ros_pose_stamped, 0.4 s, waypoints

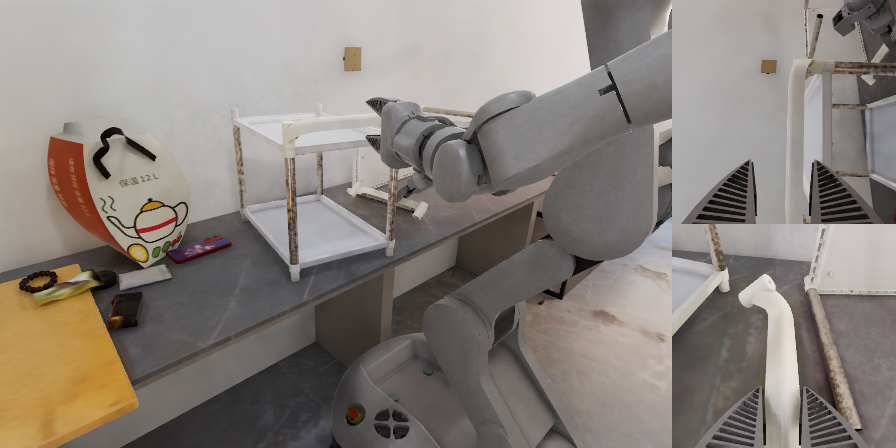R 533 -169 64, 71 -2 -70, 3 -100 7, 35. L 258 234 391, 92 -40 2, 1 -3 -100, 54. Camera -281 782 503, 70 -59 -39, -65 -76 0
right_pose: {position: {x: 0.5331, y: -0.1691, z: 0.0638}, orientation: {x: 0.922, y: 0.027, z: 0.385, w: 0.025}}
right_gripper: {position: 0.0345}
left_pose: {position: {x: 0.2577, y: 0.2343, z: 0.3906}, orientation: {x: -0.389, y: 0.582, z: -0.602, w: 0.384}}
left_gripper: {position: 0.0543}

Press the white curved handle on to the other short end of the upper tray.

right_pose: {position: {x: 0.5247, y: -0.1923, z: 0.2278}, orientation: {x: 0.852, y: 0.185, z: 0.459, w: 0.169}}
right_gripper: {position: 0.0000}
left_pose: {position: {x: 0.2577, y: 0.2343, z: 0.3905}, orientation: {x: -0.389, y: 0.582, z: -0.602, w: 0.384}}
left_gripper: {position: 0.0551}
